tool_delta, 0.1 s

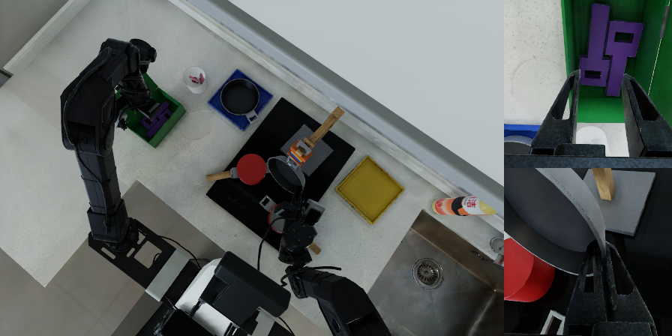R 133 772 60, 22 45 87, 88 28 -37, 3. L -311 775 293, -12 98 -15, -79 0 61, 31. Camera 900, 0 99 17, 100 0 0

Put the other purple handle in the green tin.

R492504510501502500497 L500500502500500500499
